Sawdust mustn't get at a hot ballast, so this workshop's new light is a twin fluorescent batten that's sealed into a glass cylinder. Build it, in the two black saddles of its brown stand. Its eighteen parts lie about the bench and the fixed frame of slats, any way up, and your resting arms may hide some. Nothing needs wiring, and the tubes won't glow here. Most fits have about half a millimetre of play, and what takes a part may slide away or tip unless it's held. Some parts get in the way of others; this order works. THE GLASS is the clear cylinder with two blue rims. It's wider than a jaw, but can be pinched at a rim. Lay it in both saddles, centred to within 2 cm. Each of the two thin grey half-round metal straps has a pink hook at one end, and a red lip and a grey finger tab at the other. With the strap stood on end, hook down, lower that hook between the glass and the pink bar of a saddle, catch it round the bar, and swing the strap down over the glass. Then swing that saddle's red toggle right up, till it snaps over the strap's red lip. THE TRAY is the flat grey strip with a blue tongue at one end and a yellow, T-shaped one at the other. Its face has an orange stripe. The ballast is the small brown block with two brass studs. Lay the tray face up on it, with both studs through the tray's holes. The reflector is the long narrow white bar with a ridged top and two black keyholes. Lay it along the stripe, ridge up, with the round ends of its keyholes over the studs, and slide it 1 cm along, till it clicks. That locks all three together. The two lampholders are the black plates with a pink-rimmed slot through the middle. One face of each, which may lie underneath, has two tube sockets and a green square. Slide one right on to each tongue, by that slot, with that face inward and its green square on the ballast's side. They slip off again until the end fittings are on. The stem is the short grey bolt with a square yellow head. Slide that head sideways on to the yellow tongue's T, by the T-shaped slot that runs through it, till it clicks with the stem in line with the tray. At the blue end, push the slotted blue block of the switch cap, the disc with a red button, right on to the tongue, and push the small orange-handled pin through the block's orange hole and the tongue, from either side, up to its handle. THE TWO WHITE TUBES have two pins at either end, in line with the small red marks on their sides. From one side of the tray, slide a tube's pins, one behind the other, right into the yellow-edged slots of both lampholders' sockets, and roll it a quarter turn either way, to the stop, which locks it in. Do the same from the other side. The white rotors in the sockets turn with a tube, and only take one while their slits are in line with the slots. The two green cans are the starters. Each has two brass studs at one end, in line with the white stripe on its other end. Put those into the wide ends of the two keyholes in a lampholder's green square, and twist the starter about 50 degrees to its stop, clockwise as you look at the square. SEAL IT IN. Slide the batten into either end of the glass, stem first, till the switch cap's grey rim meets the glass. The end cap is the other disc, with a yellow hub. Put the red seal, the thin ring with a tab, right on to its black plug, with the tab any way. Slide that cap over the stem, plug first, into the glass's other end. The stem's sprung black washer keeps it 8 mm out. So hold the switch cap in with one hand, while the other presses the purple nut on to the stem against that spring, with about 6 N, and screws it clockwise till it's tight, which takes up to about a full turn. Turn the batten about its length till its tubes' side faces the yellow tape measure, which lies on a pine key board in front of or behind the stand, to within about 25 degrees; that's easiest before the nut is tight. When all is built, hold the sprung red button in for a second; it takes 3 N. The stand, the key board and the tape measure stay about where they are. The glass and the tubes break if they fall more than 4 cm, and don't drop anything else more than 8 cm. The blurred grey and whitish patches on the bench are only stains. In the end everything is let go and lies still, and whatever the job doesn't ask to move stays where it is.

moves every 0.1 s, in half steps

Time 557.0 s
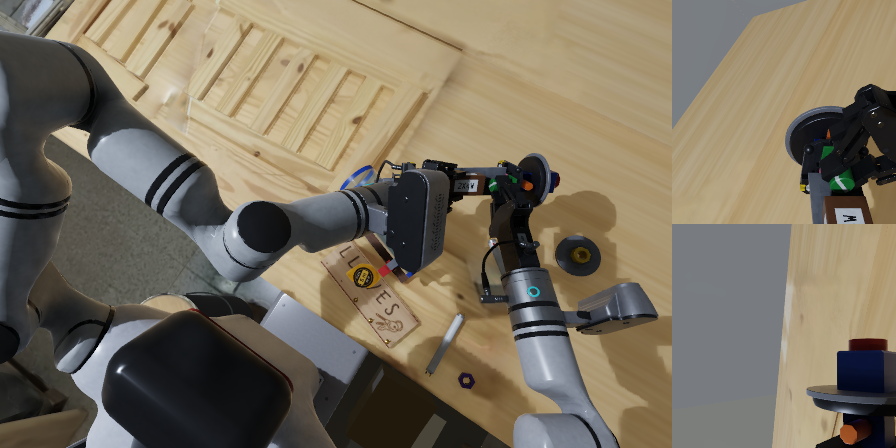C577 R548627291497529596493595470018e542626165 L533625290572561534496552415030e435555292

R493496501
R493496501
R493498501
R493498501
R493496501
R494496500
R493498501
R493498501
R493496501
R493496501
R493498501
R493498501
R493496501
R493496501
R493498501
R493498501
R493496501
R493496501
R493498501
R493498501
R493498501
R493496501
R492496500
R489498500
R490496501
R490496501
R490496501
R490496501
R490496501
R490496501
R492498500
R492498500
R493498501
R496498501
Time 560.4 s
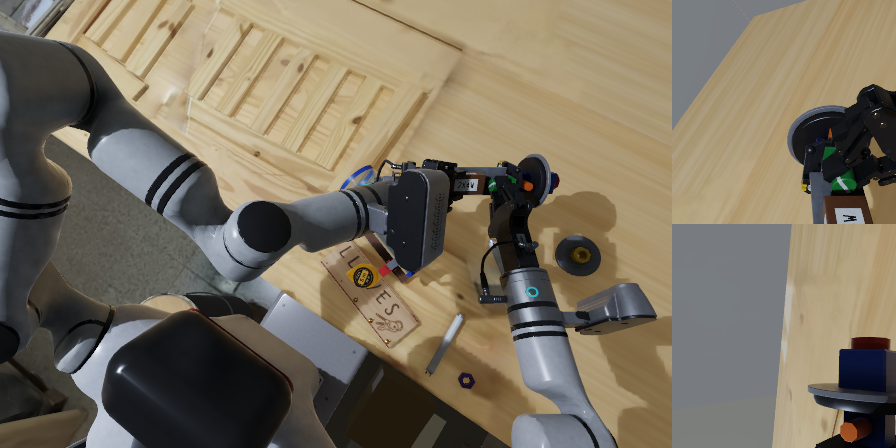C577 R548627291497529596493595470018e542626165 L533625290572561534496552415030e435555292

R497500503
R497500503500498500514
R497500503500498500508
R499500501500500500505
R504504499
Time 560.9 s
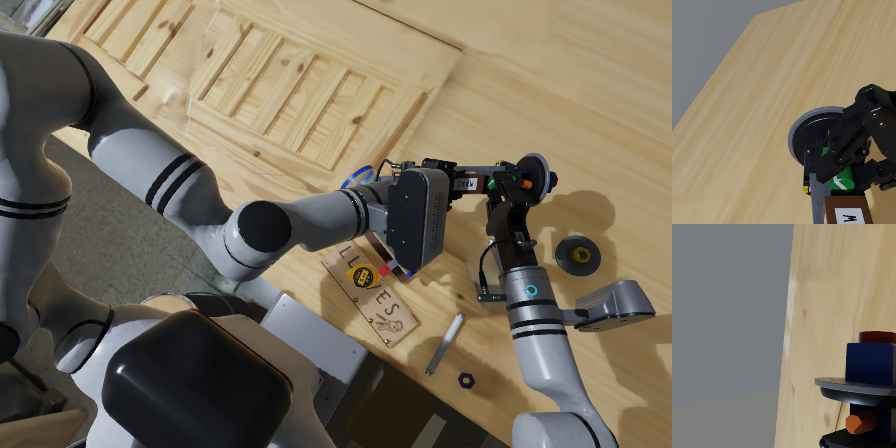C577 R547627292496529596493596471025e542626166 L533625291572561534496553415030e435555292

R504506499
R504506499
R504506499
R506506497
R506506497
R506506500
R506506500
R506506500
R506506497
R506506497
R504504499
R503502500
R503502500
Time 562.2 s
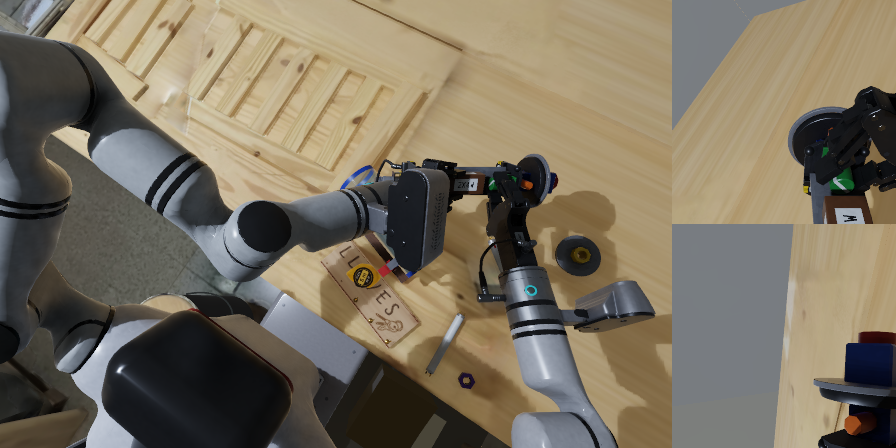C577 R547627292496529596493595471025e542626166 L533625290572561534496552415030e435555292

R504504499
R504504499
R504504499
R504504499
R504504499
R504504499
R501502499
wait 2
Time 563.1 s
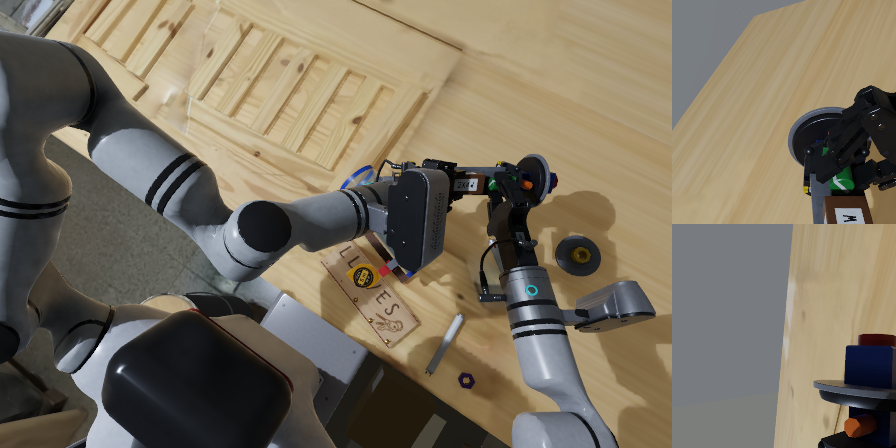C577 R547627292496529596493595471025e542626166 L533625290572561534496552415030e435555292

hold
R502494476
R502486451
R503492441494498497500
R501504441492496494500
R495524441485492487500
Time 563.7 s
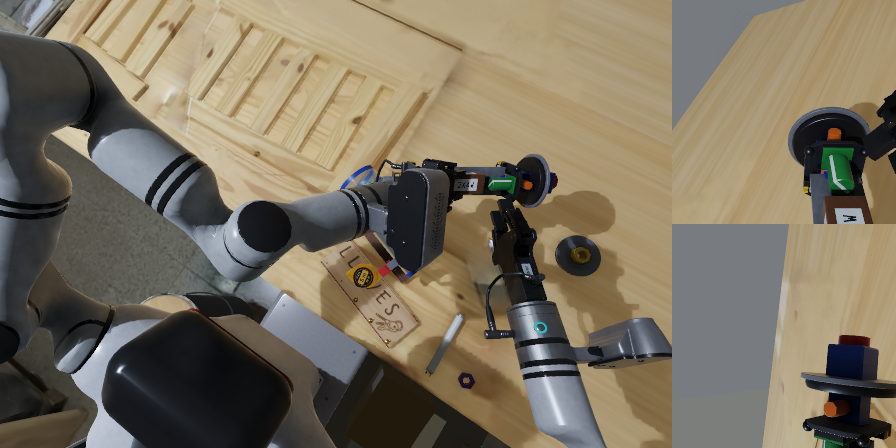C577 R547627279495533594498594467025e541621155 L533625290572561534496552415030e435555292

R491540442476488484500
R493530462483490489500
R493528462485490487500e502482484
R491538450479486484500
R493528462483490489500
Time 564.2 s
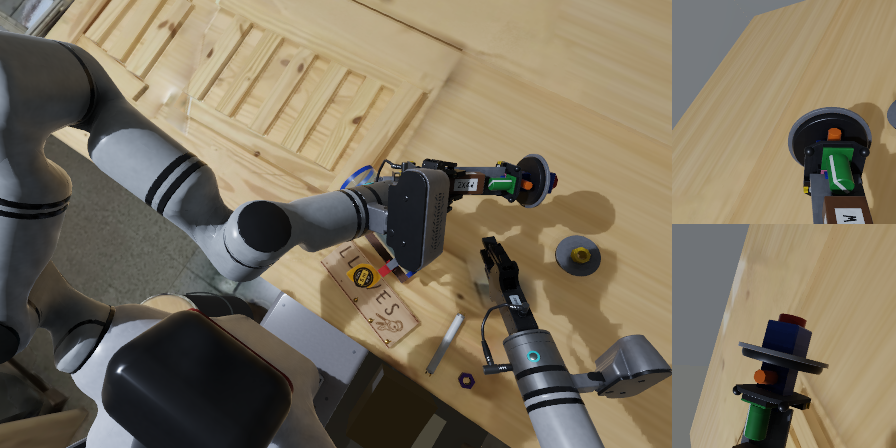C577 R544636267490550586514586451025e542614149 L533625290572561534496552415030e435555292

R495528460483490489500
R491538450479484484500
R493530462485488490500
R493528462485488490500
R491536450479484487500
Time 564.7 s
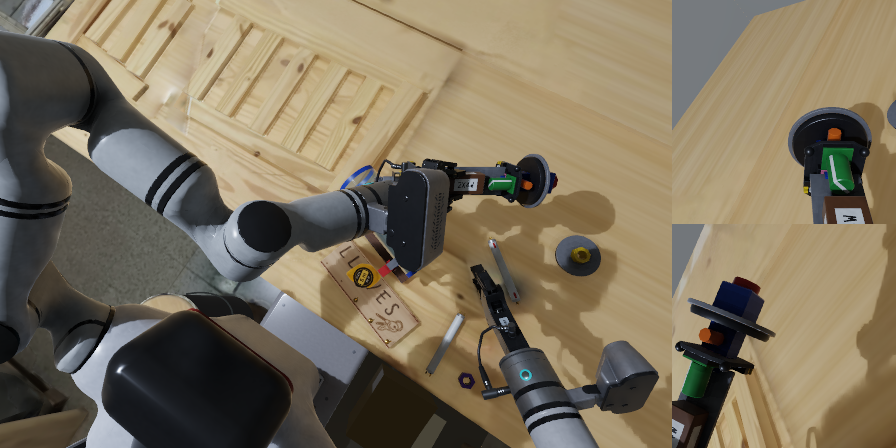C577 R542644256487564575530575441025e543608145 L533625290572561534496552415030e435555292

R493528462485488490500
R493528462485486490500
R489538449479482487500
R493530462485488493500
R493530462485486493500e504494501
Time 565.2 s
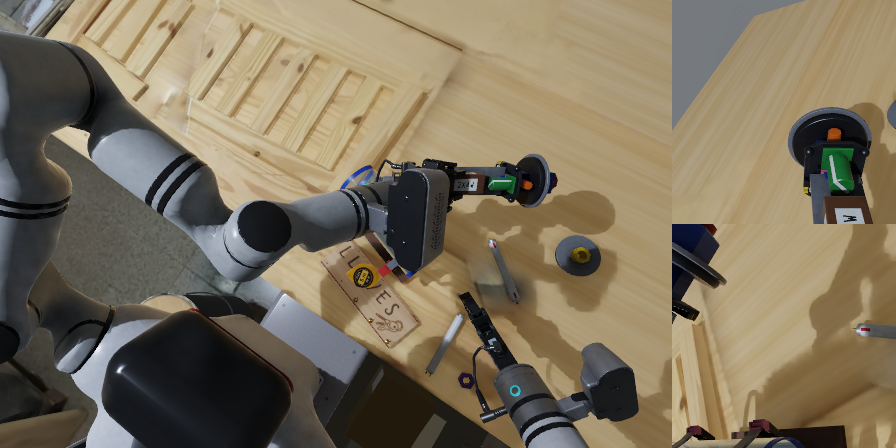C577 R540653246484576563544562435025e544603144 L533625290572561534496552415030e435555292

R491538450479480490500
R492528463485484493500
R495526463486484491500
R491538450482480490500
R493528462486484494500
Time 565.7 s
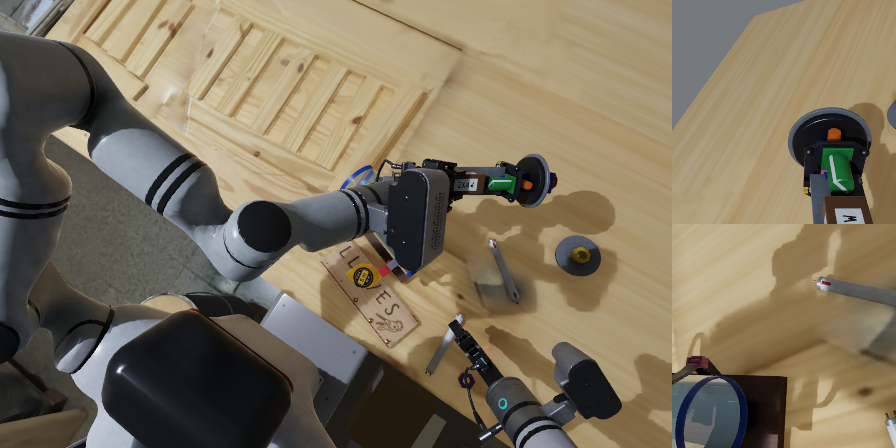C577 R537661234481586547560548436025e545600144 L533625290572561534496552415030e435555292

R493526465486484494500
R492536452482478493500
R493528462484482496500
R496524467486486497500
R495528463486482494500
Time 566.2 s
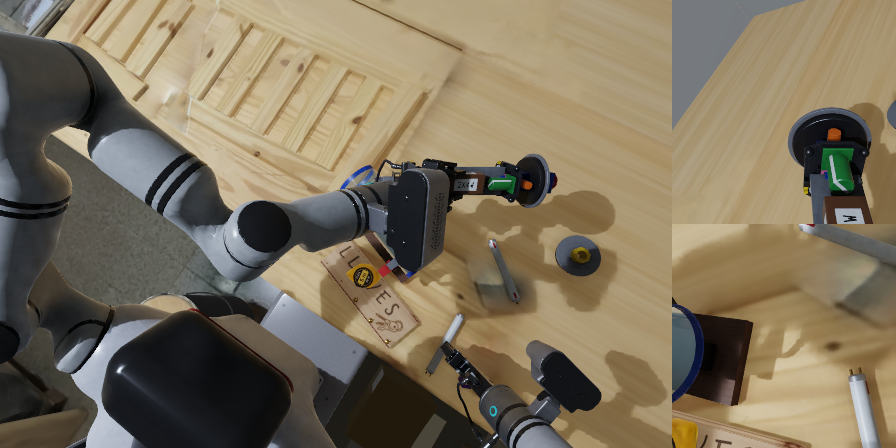C577 R535669223479593531572536440025e547598146 L533625290572561534496552415030e435555292

R493528462486482494500
R497514480492490497500
R497512486493492499500
R497514483493492499500
R497514483493492499500
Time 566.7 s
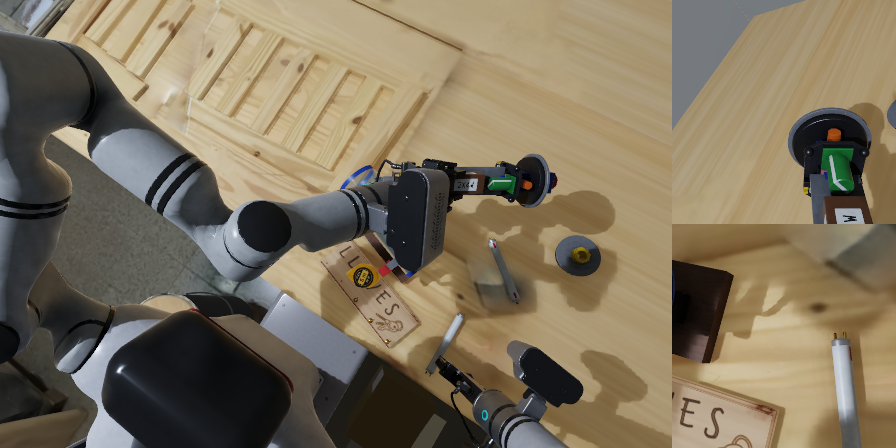C577 R534674217478595520578530445025e549598148 L533625290572561534496552415030e435555292

R499512487496492499500
R499508490497494500500
R496508490497496500500
R496508490496494499500
R496508490496494499500
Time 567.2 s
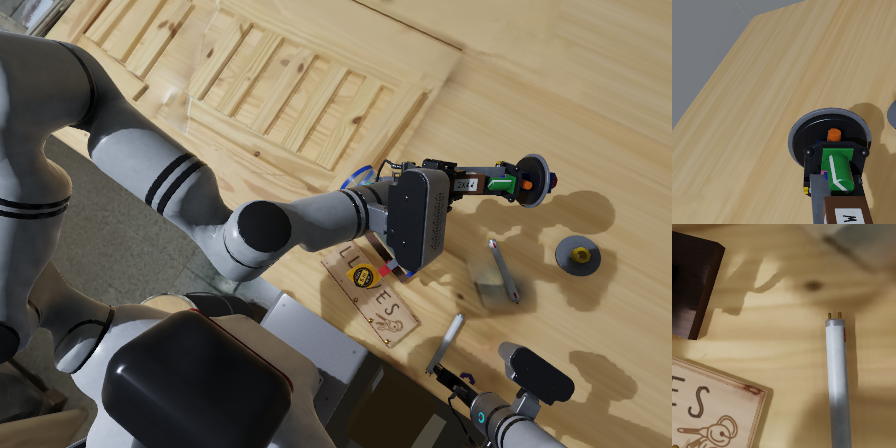C577 R534676214478596515581527448025e549598149 L533625290572561534496552415030e435555292

R499506493497494500500
R497504497
Re499512501
hold
hold
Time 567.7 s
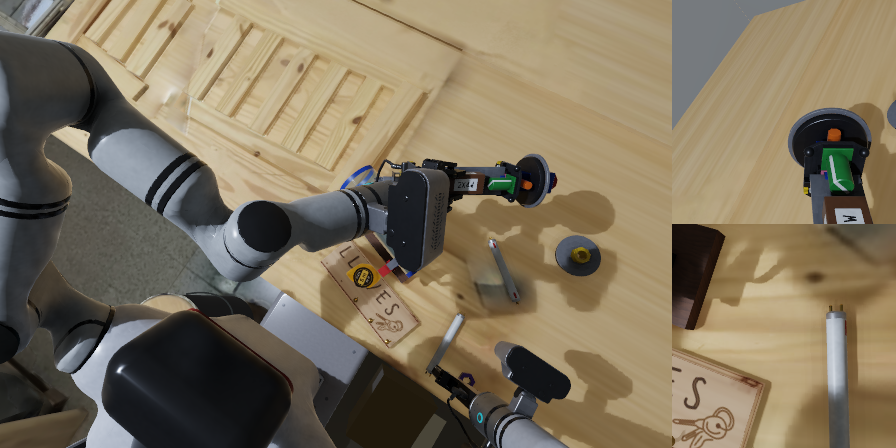C577 R533677213478597514582526449025e549600149 L533625290572561534496552415030e435555292

hold
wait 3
R515508527
R526516553
R521510544
R515510541501500499500
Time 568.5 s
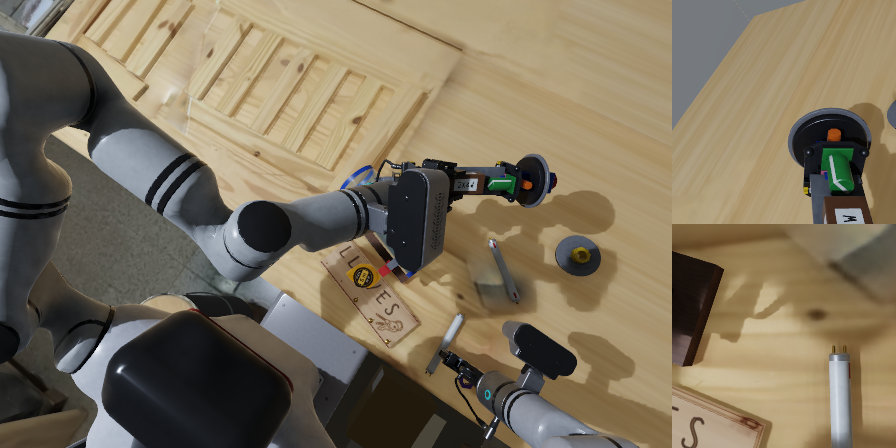C577 R537679221478597514582526449025e553603157 L533625290572561534496552415030e435555292

R519514543
R519512545
R514514534
R508514526
R505512523
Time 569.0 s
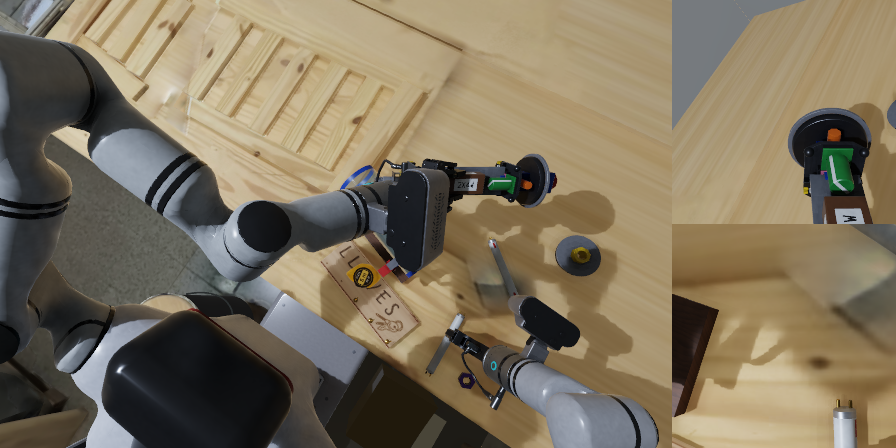C577 R542683229479597514582526448025e555606165 L533625290572561534496552415030e435555292

R504510518
R500512511
R497514506
R496514504
R497514503
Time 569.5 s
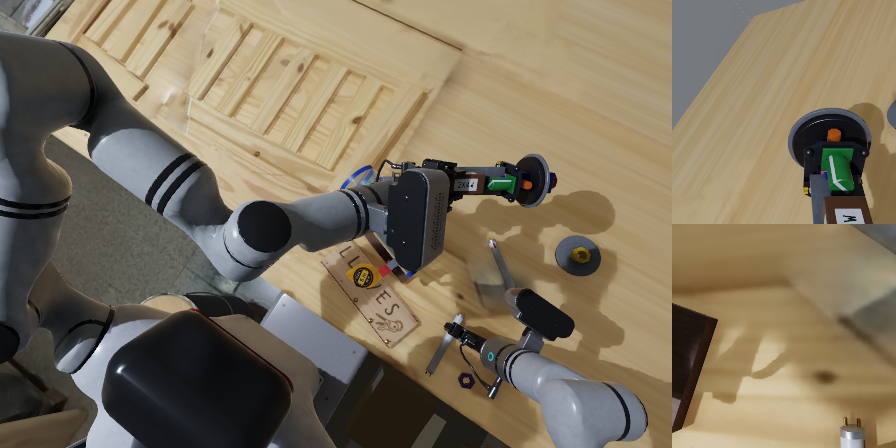C577 R541686232479597514582526449025e555608168 L533625290572561534496552415030e435555292

R497514503
R497508503
hold
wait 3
R500502500
R500504500
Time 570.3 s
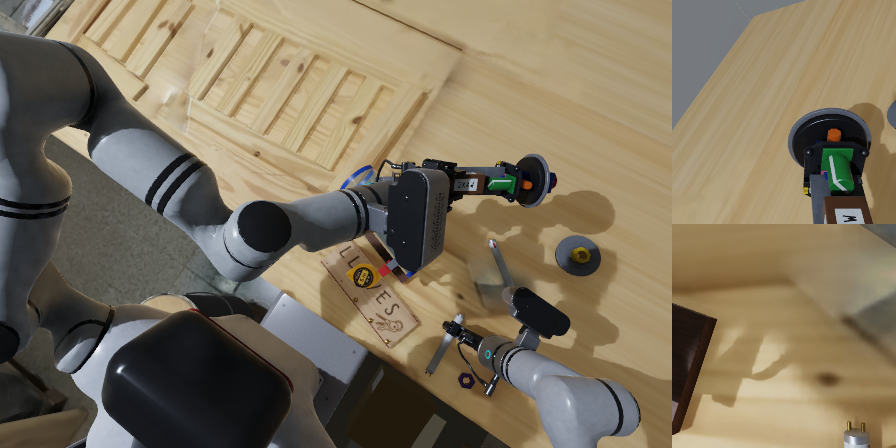C577 R541688232479597514582526449025e554609168 L533625290572561534496552415030e435555292

R500504500
R500504497
R500504497
R499506499
R500506500
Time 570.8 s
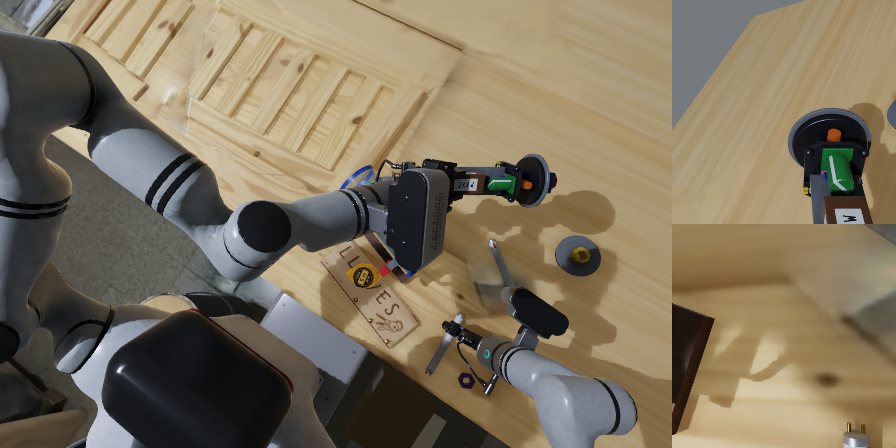C577 R541689232479597514582526449025e554609168 L533625290572561534496552415030e435555292

R500504500
R500500500
hold
R500498500
hold
R500500497500500500494
R500502497499500499494
R500502497499500499477
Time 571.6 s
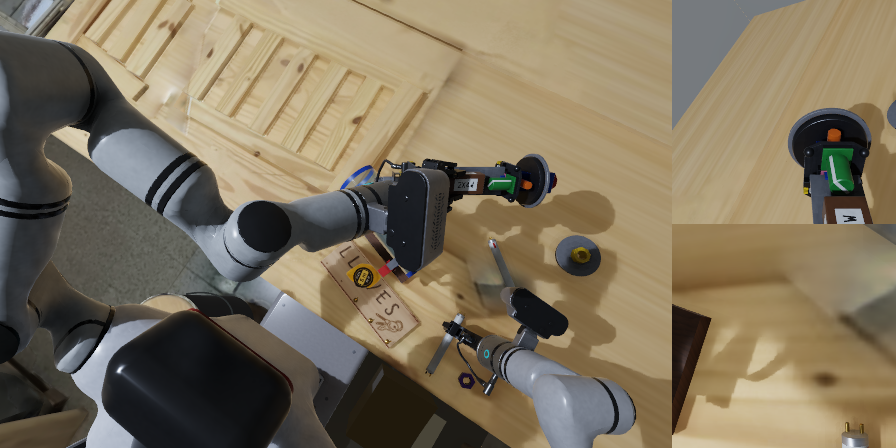C577 R541689232479597514582525448017e554609168 L533625290572561534496552415030e435555292

R499502499500498500479
R499500499500498500486
R499500499500500500486
R499500499500500500486
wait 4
R501478501 L504494499489496491490
R501456501501498499490 L510490499476492484490
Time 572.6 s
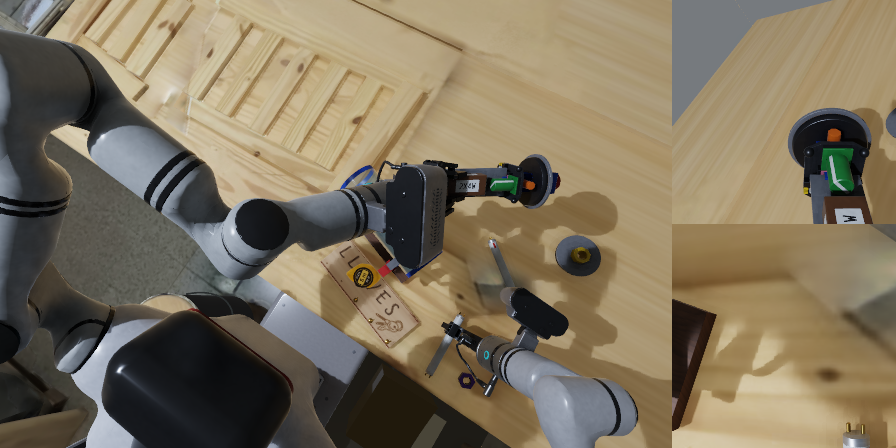C577 R541686232479597514582525449015e555608168 L534624290574560532500547412030e434556293

R506448511509486497490 L511486503475490483490
R506454514511474497490 L510486504473490484490
R507456518513470499490 L510486499473490484490
R507458521514470497490 L510486502473490484490
R508458523516470496490 L510488502472492486490e480532525
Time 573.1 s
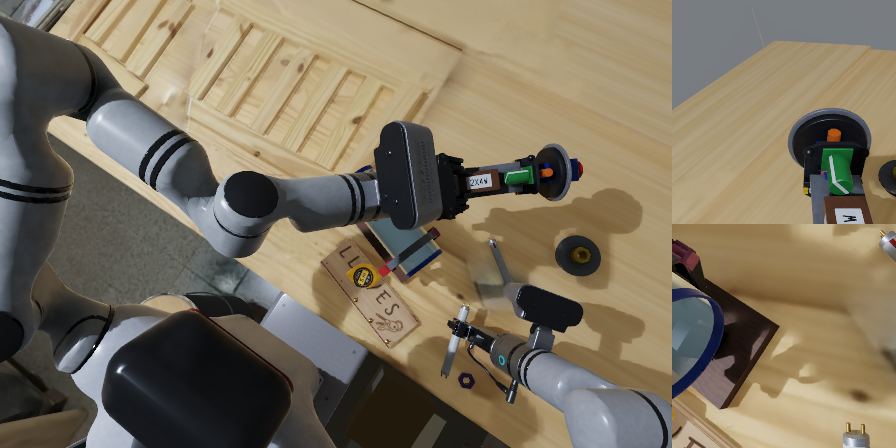C577 R542675236477595520593528475015e557603168 L537621289580555524513522403030e429562298

R507458521516468496490 L510488502472492486490e479536524
R507460521516470496490 L508490503470490487490
R507460521516470496490 L510490502470492487490
R507458521517470494490 L511488500469492486490
R507458524517470494490 L511488500469492488490
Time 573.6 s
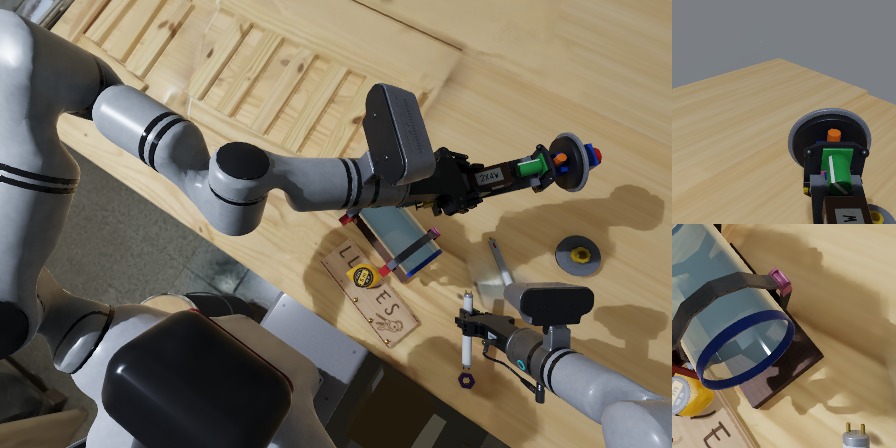C577 R543664242474593527596525508015e558599169 L539617289585550516522493403030e425569303

R505458523517470494490 L511488500469494488490
R505458523518470493490 L511488500469494488490
R507458521518470493490 L510490499468492490490
R507458521518470493490e503498514 L511488497468494490490e490538510
R505458523517470492490e504500516 L511488497468496490490e489538508
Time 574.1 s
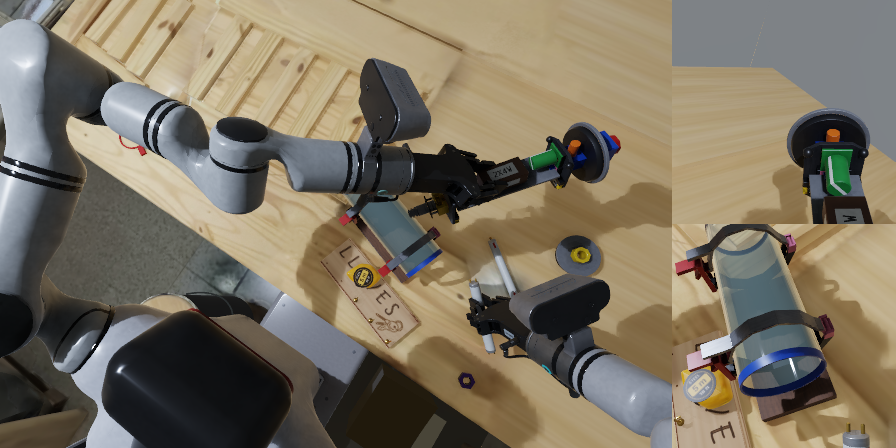C577 R545653248471589534591514539015e559598171 L542613289589545507525464410030e421576305

R501460524517470492490 L510492499466494491490
R503458525520470492490 L510490496466494491490
R505458523520472492490 L511486494466496491490
R505458523518472490490 L511488497465496493490
R504458521518472490490 L511486497465496493490
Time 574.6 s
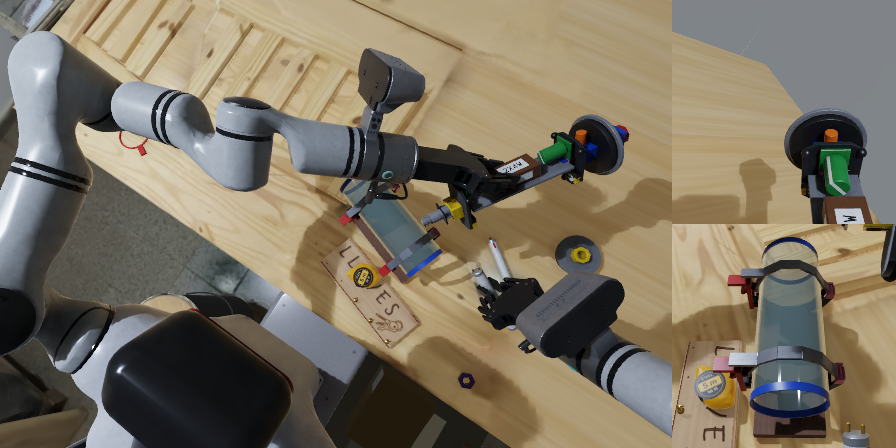C577 R546643254468585541576498564015e560596175 L545611289592539499526437426030e419582306

R505456523520472489490 L511486494466498494490
R505458523520472489490 L511486494466498494490
R504456524520472489490 L511482497465498493490e500530500
R503456523518472487490 L513484496465498493490e501532499
R505456523520474486490 L511488494462498495490
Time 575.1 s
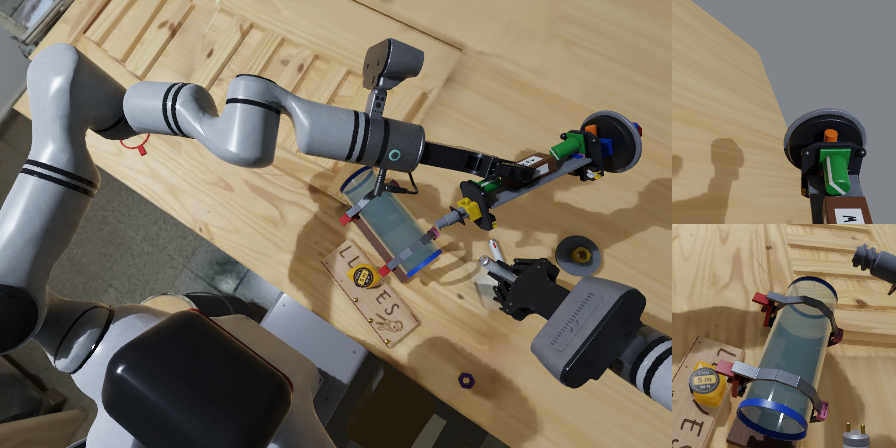C577 R547634259466582547557479579015e561593178 L548607288594533491523419447030e419587307

R505456523521474487490 L510486493465500495490
R504458521521474487490 L513480496465498495490
R503458523520474486490 L513484496463498497490
R504456524520474486490 L511484494463500497490
R504454524521474485490 L510486496462502498490
